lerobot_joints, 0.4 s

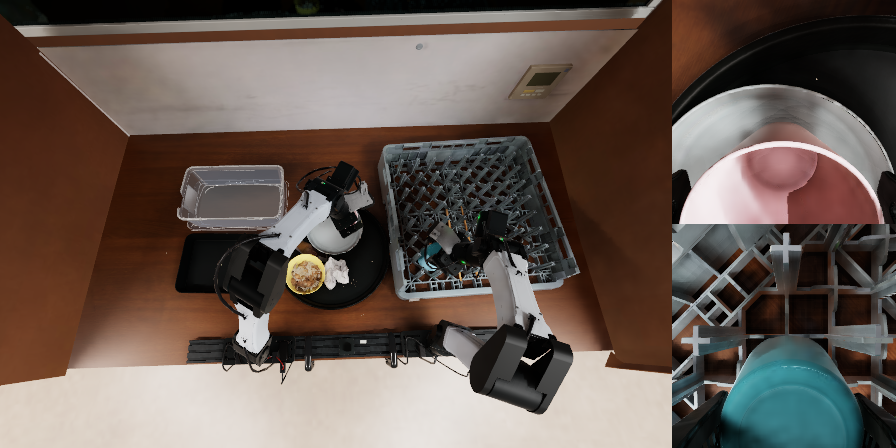R joints -20 75 45 -50 -22 -64, 243 -268 87, 28 31 -91, 72 -69 -1, 63. L joints -31 117 91 -49 9 31, 368 -13 81, 13 -28 -95, -90 -43 1, 95. Camera 35 25 895, 36 0 -93, -4 -100 -1
{"right_j1.pos": -19.9, "right_j2.pos": 75.4, "right_j3.pos": 45.0, "right_j4.pos": -50.3, "right_j5.pos": -22.4, "right_j6.pos": -63.6, "right_grip.pos": 66, "left_j1.pos": -31.5, "left_j2.pos": 116.9, "left_j3.pos": 91.2, "left_j4.pos": -48.9, "left_j5.pos": 8.8, "left_j6.pos": 30.6, "left_grip.pos": 99}

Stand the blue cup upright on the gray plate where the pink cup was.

{"right_j1.pos": -19.6, "right_j2.pos": 74.8, "right_j3.pos": 59.9, "right_j4.pos": -65.5, "right_j5.pos": -22.1, "right_j6.pos": -63.4, "right_grip.pos": 24, "left_j1.pos": -31.3, "left_j2.pos": 116.5, "left_j3.pos": 105.4, "left_j4.pos": -62.6, "left_j5.pos": 9.6, "left_j6.pos": 29.9, "left_grip.pos": 100}
